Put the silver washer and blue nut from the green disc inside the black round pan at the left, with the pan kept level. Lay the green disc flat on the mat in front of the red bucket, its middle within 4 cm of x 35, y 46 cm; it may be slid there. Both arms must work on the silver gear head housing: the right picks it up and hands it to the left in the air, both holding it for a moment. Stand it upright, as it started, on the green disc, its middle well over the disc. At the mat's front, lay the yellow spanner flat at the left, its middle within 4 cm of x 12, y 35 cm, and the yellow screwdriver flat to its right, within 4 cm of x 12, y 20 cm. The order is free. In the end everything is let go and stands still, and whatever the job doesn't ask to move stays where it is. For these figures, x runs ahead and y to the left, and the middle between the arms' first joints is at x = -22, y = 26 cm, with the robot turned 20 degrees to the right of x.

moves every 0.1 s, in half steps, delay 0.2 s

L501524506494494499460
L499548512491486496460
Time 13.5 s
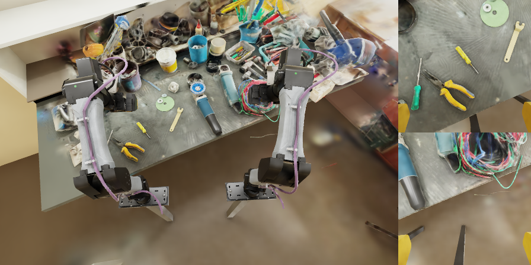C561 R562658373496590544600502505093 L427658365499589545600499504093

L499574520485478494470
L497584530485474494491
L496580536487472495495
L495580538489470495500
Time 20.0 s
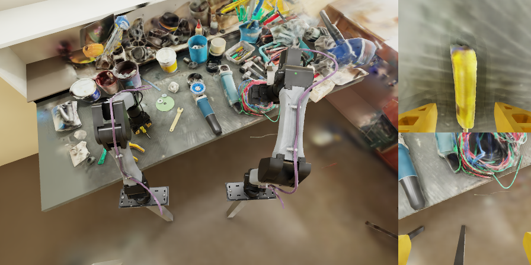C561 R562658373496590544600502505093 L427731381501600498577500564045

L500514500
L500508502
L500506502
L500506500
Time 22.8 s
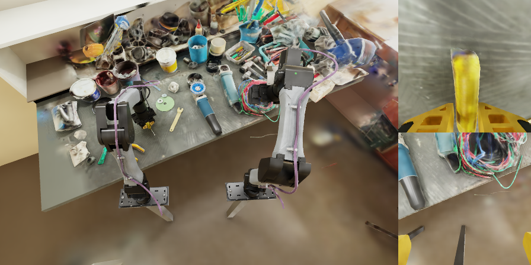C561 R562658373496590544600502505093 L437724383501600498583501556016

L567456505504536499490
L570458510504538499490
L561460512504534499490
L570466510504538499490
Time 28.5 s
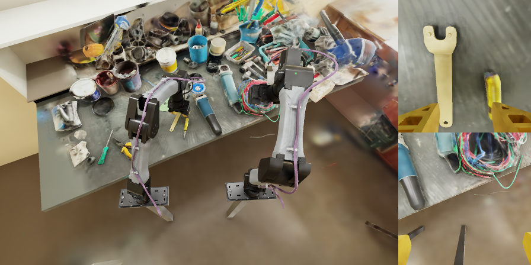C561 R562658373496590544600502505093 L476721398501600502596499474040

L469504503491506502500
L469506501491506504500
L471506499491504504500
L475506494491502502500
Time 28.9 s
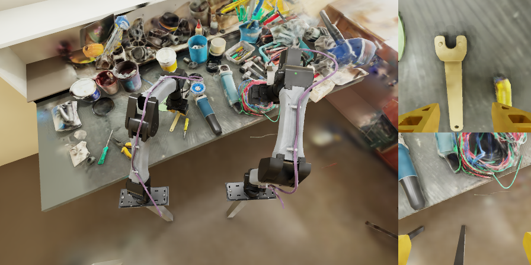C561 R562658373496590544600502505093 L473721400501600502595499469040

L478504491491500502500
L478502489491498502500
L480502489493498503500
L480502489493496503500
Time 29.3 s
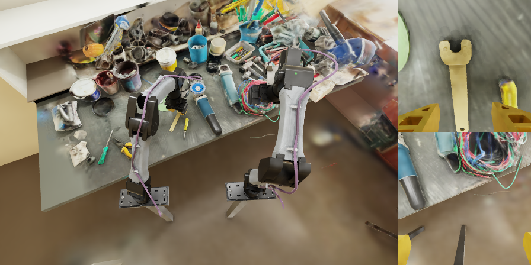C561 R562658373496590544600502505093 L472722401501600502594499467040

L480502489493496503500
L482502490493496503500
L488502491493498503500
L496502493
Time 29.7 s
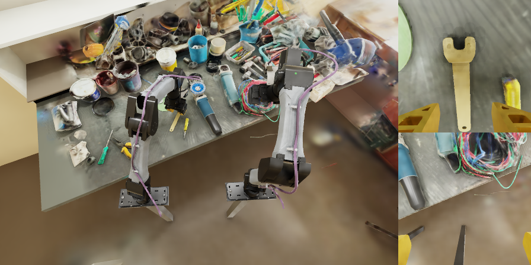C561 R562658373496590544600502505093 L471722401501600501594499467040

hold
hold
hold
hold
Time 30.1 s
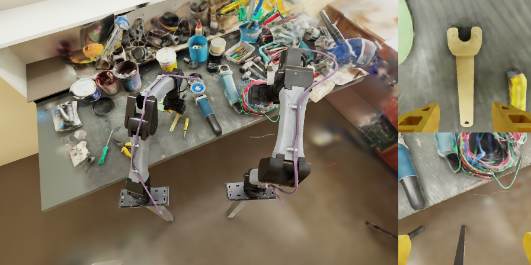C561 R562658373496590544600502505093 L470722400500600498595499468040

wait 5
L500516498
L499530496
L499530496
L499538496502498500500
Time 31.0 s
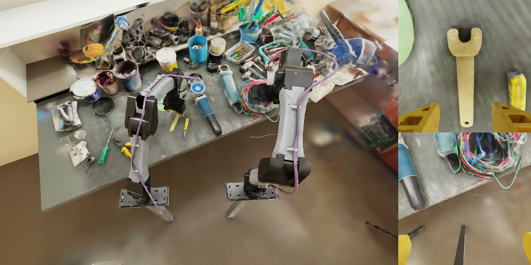C561 R562658373496590544600502505093 L470722400500600498595499468040

L500540500
L500536502
L499534504
L501532506
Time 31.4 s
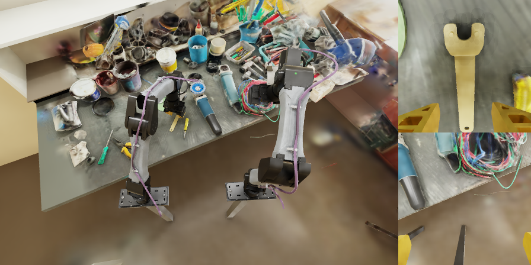C561 R562658373496590544600502505093 L469726398500600497595499468040

L499532504
L500530502
L500530502
L500528502
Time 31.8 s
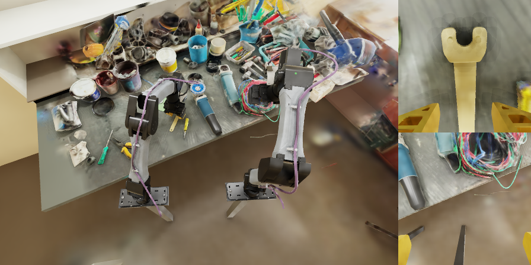C561 R562658373496590544600502505093 L469728399500600498595499468040

L498528500
L498526500
L498524500
L500522500
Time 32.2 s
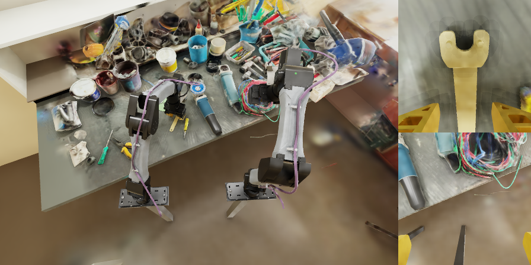C561 R562658373496590544600502505093 L469730399500600498595499468040

L500522500
L498520500
L498520500
L499518498
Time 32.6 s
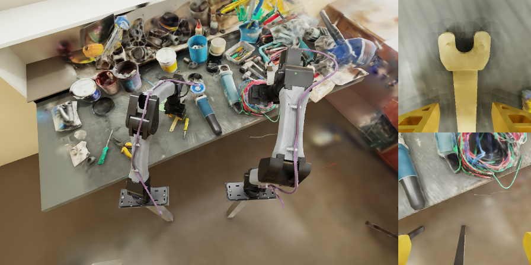C561 R562658373496590544600502505093 L469731399500600498595499468040

L499518498
L498514500
L499506504
L500504502
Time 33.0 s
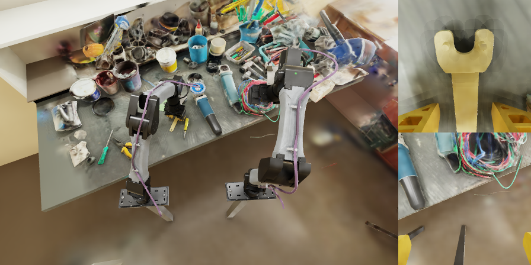C561 R562658373496590544600502505093 L469732399500600498595499468040

L500504500
L498504500
L498504500
L498504500
L500504500
L500504500
L498504500
L498504500
L498504500
L498504500500500500460
L498504500500500500460
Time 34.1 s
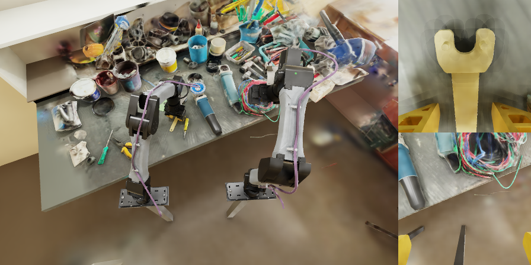C561 R562658373496590544600502505093 L469732398500600498595499469040

L501498496498500500483
L499498496498500500483
L501498496498500500483
L501484496
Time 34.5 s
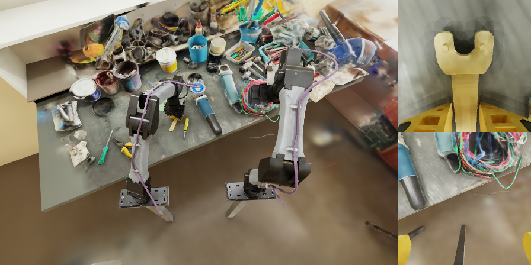C561 R562658373496590544600502505093 L469732399499600499595500469019

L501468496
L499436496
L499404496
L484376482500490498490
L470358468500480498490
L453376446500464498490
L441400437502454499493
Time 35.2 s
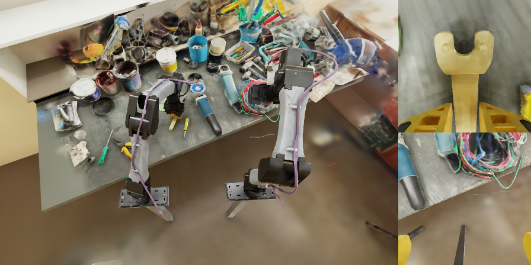C561 R562658373496590544600502505093 L469727398499600498595500470013

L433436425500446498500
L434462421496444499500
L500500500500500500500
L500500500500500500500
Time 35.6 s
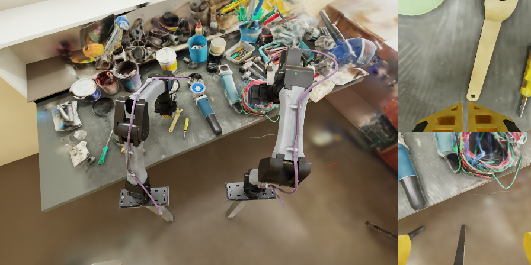C561 R562658373496590544600502505093 L460717389499600497600500491000

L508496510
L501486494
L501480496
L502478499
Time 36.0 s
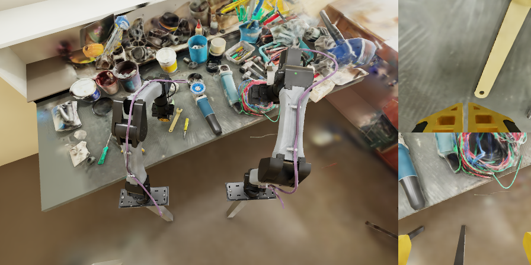C561 R562658373496590544600502505093 L458720388499600495600501496000

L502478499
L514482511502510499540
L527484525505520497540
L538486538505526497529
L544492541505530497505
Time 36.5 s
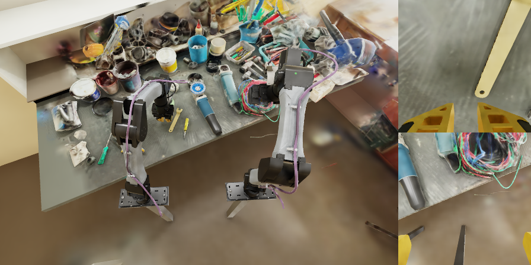C561 R562658373496590544600502505093 L458720388499600495600501495028

L540500532500530498500
L532502522499526498500
L526498521499522498500
L523496516499518498500
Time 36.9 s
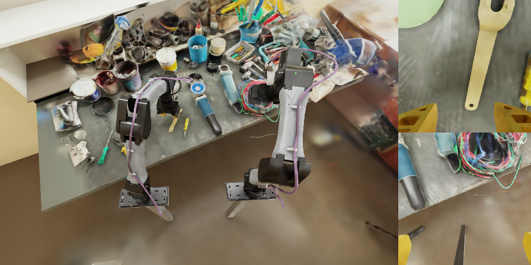C561 R562658373496590544600502505093 L463720394499600499599500483044

L523494514497518497500
L524496510497516497500
L524496510497516497500
L523498506496516499500
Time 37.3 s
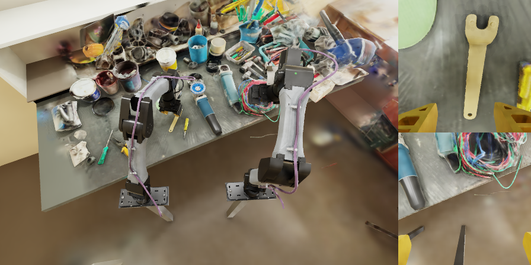C561 R562658373496590544600502505093 L465720398500600501597500476044

L518496502494514499500
L513496499494510499500
L510496494494508499500
L508496494494506499500
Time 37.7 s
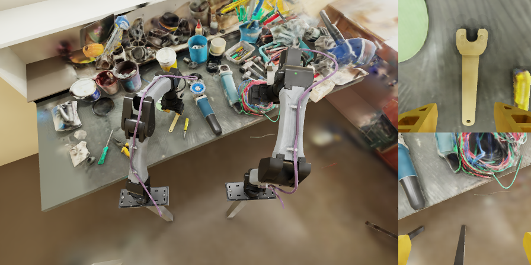C561 R562658373496590544600502505093 L467720400500600502596501472044

L508496494494506499500
L508496494494504499500
L508496494494504499500
L508498494
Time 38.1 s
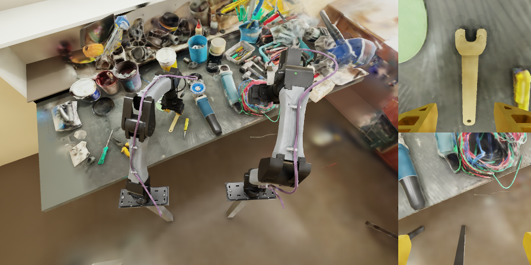C561 R562658373496590544600502505093 L468720399500600501596501470044

L507500496
L505500497
L504500499
hold
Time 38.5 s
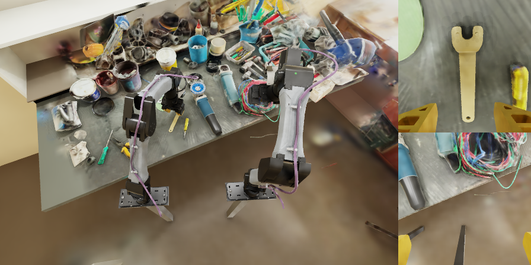C561 R562658373496590544600502505093 L468720399499600499595500469044

hold
hold
hold
hold
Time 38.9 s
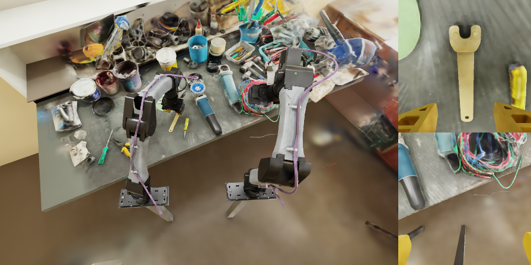C561 R562658373496590544600502505093 L468720399500600499595500469044

L498518500
L498536500
L498534500
L496546499
L497548503
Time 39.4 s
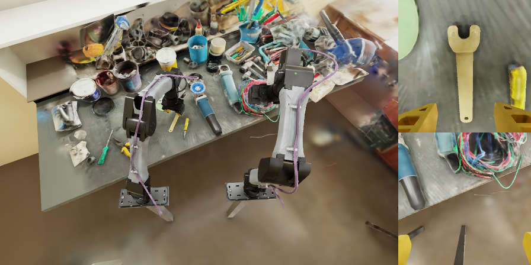C561 R562658373496590544600502505093 L468721398500600498595499469044

L497546503
L497544505
L497538505
L497536505
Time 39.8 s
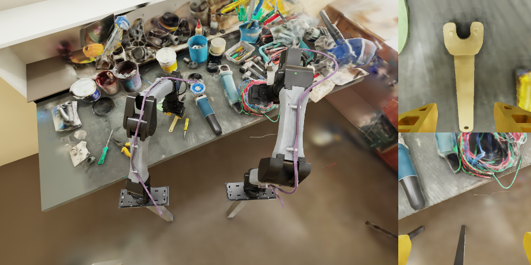C561 R562658373496590544600502505093 L468725398500600497595499469044

L497534505
L497532503
L497530503
L496528501
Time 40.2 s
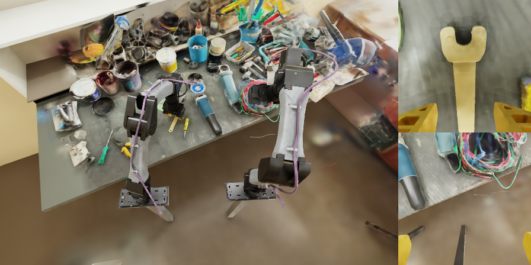C561 R562658373496590544600502505093 L468728398500600498595499469044

L496528501
L496526501
L496526501
L496524501
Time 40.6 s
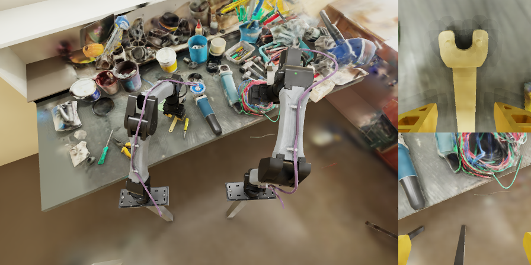C561 R562658373496590544600502505093 L468730398500600498595499469044

L496522499
L496520499
L496520499
L496520499
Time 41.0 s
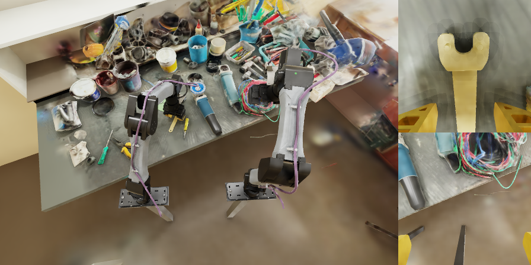C561 R562658373496590544600502505093 L468731398500600499595499469044

L496520499
L496516499
L498508501
L498504501
L496504499
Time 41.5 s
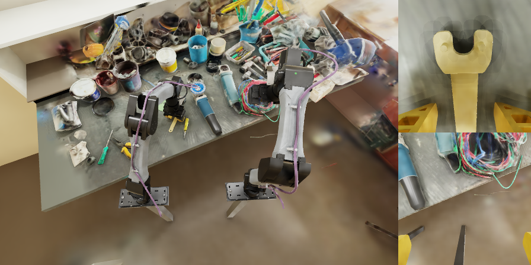C561 R562658373496590544600502505093 L468732398500600498595499469044

L496504499
L496504499
L496504499
L496504499
L496504499
L496504499
L496504499
L496504499
L496504499500498500460
L496504499500498500460
L499504498500498500478
L501504496498498500483
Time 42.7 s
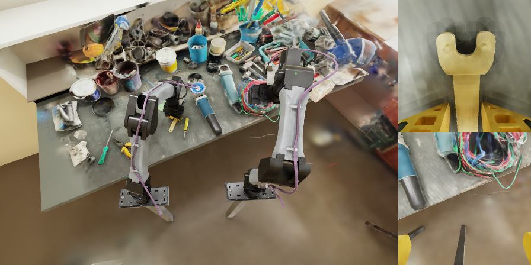C561 R562658373496590544600502505093 L468732398500600499595500469020

L501504494498498500483
L499504496498498500483
L499504496
L499504496
L499504494
L499504496
L499504494
L499504494
L501504494
L499504496
L499504496
L499504496
L499504494
L499504494
L499504496
L499488494
L499474494
L499442494
L497410495
L484382482500488500490
L471360475504478499490
L455376456506462499490
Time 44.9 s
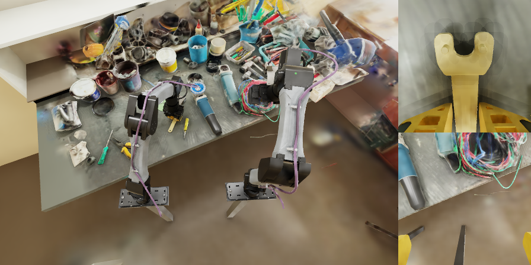C561 R562658373496590544600502505093 L468731397500600497595499469018

L441400447506450499490
L432436433502442500490
L432462431498440501490
L439468438502440500490
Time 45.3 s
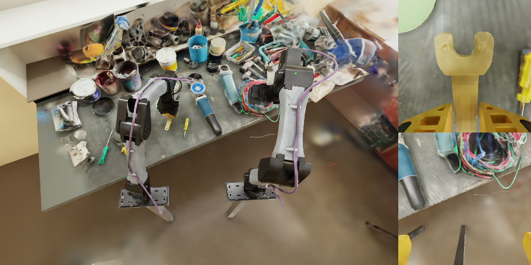C561 R562658373496590544600502505093 L463718392501600499599499483018

L442464449508440500490
L442466458512438501490
L441472461516438502490
L449494472514448501490
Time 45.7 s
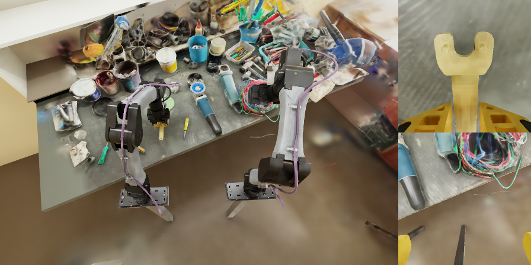C561 R562658373496590544600502505093 L453719379500600493599501510018

L458510480514458501490
L472508497516470502490
L482508508516480502490
L487500520518486502490
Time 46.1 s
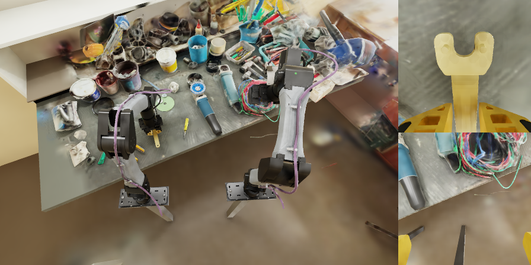C561 R562658373496590544600502505093 L445723370501600492595502533018

L487498522518490502490
L487492520516492502490
L490490518514492501490
L492488519512492501490
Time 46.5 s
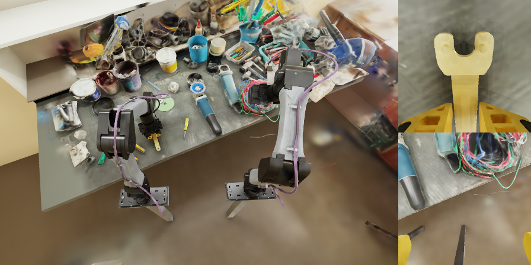C561 R562658373496590544600502505093 L444728369501600494593501537018

L492486519510494500490
L492488517510494502490
L491494512508494502490
L491498510508494502490
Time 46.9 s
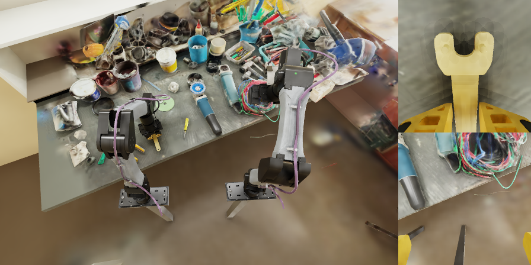C561 R562658373496590544600502505093 L444730370501600496593500537018

L491502510506494501490
L493496513506494501490
L493492513506494501490
L491490510503494503490
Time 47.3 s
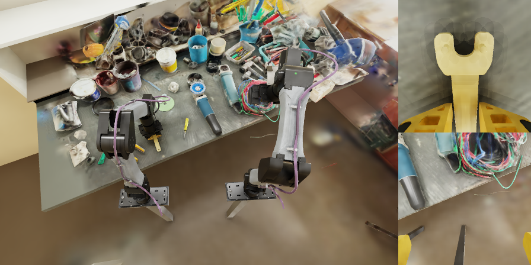C561 R562658373496590544600502505093 L444731370501600498593500537018

L492490508503494503490
L492490508503494503490
L492490508503494503490
L492490508503494503490
L492490508
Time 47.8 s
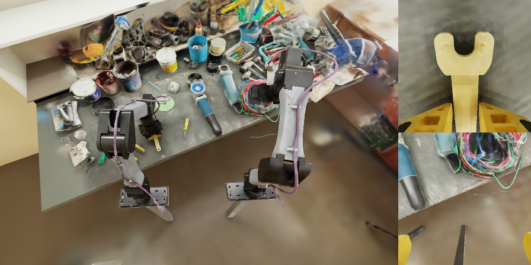C561 R562658373496590544600502505093 L444732371501600498593499538018

L494490507
L496490507
L496492507
L498492508
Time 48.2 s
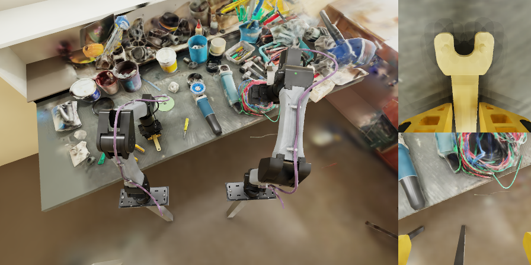C561 R562658373496590544600502505093 L443732371501600498592499540019

L498492508
L498492508
L499492506
L497494503
L498496500
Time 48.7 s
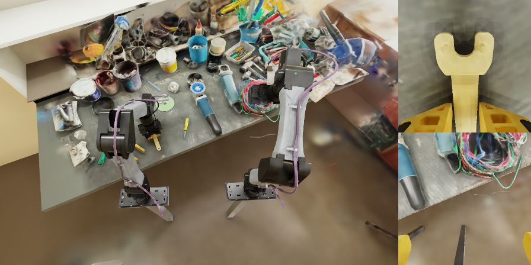C561 R562658373496590544600502505093 L443731371501600499592499540019

L500496500
L500496500
hold
hold
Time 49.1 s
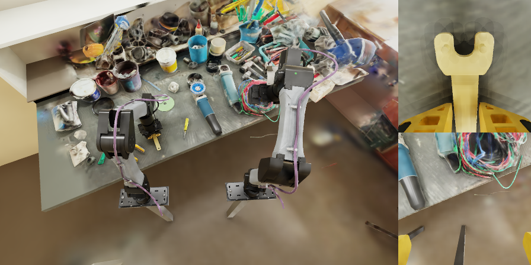C561 R562658373496590544600502505093 L443731372501600499592500540019

hold
hold
hold
hold
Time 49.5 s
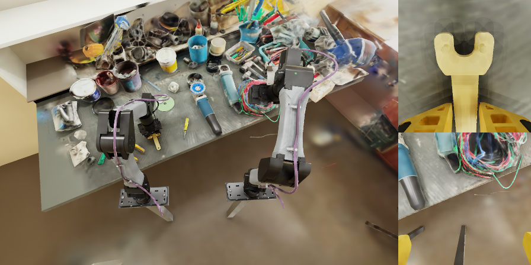C561 R562658373496590544600502505093 L443731372501600500592499540019

L500504498
L500508498
L500508498498500500523
L500508498498500500523
L500508498498500500519
L500508498
L500494498
L500480498
